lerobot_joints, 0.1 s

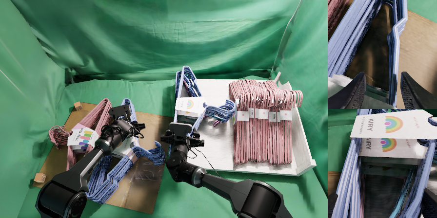R joints 56 116 -77 -77 53 110, 394 -5 142, 86 -10 -50, -12 -99 -1, 80. L joints -22 99 -72 29 47 -52, 406 224 130, 49 15 -86, 28 -96 -1, 39. Camera 2 3 910, 54 8 -84, 3 -100 -8
{"right_j1.pos": 56.2, "right_j2.pos": 115.6, "right_j3.pos": -77.4, "right_j4.pos": -76.8, "right_j5.pos": 53.1, "right_j6.pos": 109.8, "right_grip.pos": 80, "left_j1.pos": -22.3, "left_j2.pos": 99.4, "left_j3.pos": -72.0, "left_j4.pos": 29.4, "left_j5.pos": 47.2, "left_j6.pos": -51.8, "left_grip.pos": 39}

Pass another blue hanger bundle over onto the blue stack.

{"right_j1.pos": 56.3, "right_j2.pos": 115.7, "right_j3.pos": -77.4, "right_j4.pos": -76.4, "right_j5.pos": 53.0, "right_j6.pos": 109.5, "right_grip.pos": 39, "left_j1.pos": -22.5, "left_j2.pos": 99.0, "left_j3.pos": -73.0, "left_j4.pos": 29.0, "left_j5.pos": 47.4, "left_j6.pos": -50.9, "left_grip.pos": 40}
